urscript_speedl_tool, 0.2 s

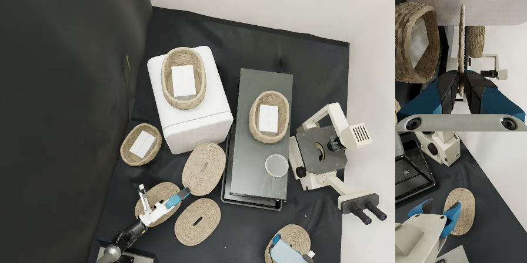R 363 1117 -159, 45 77 46, 77 -7 -64, 73. L -39 1070 59, 78 6 63, 5 -100 4, 6. Camera 1232, 0 96 28, 100 0 0

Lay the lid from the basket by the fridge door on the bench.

speedl(in_tool([0.000, 0.000, 0.000, 0.00, 0.00, 0.00]), a=5) # right
rq_move(115) # right
speedl(in_tool([-0.093, 0.093, -0.071, -0.25, -0.01, 0.09]), a=5) # left
rq_move(253) # left
